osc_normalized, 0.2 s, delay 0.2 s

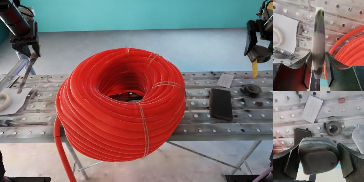R 454 -470 178, 38 6 -92, -13 -98 -11, 75. L 435 383 208, 45 11 -88, 23 -97 0, 28. Camera -146 -11 528, 74 2 -67, 0 -100 -2

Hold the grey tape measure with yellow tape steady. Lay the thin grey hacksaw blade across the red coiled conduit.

[-0.046, 0.119, 0.088, 0.042, -0.015, -0.132, -0.26, -0.067, -0.167, 0.057, -0.004, -0.003, -0.020, 1.00]
